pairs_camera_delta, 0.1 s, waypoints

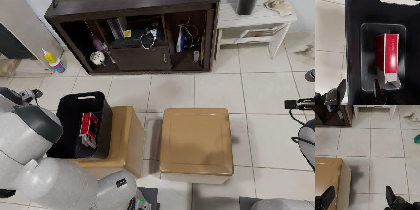R 487 -1 642, 19 1 98, 98 -1 -19, 89. L -547 87 989, 33 42 84, 94 -17 -29, 53. Camera 1030, -17 -48 -86

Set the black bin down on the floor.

L: position x=-31 y=+1 z=+16 rotation rx=-2.4 ry=+2.4 rz=-0.2 grip=-3
